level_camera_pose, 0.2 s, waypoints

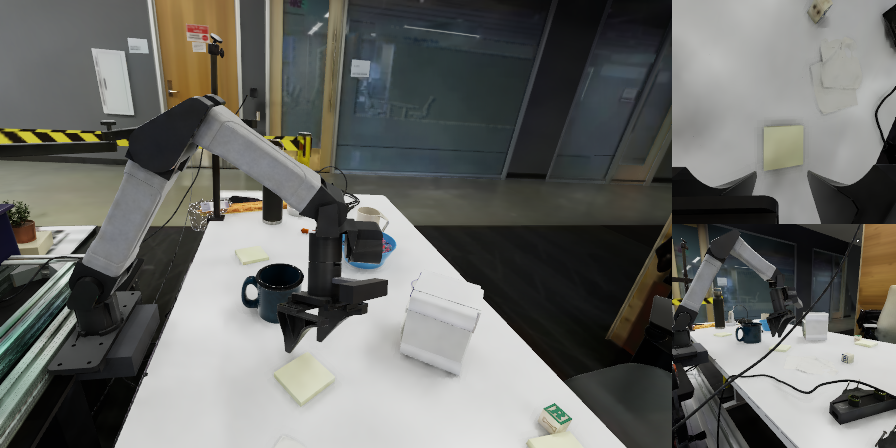R -19 425 452, 5 91 -41, -68 -27 -68, 73. Camera 484, 3 40 92, 100 -9 0
R495606363505591459432473432073

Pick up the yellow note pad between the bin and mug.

R498611360505591459431473433073
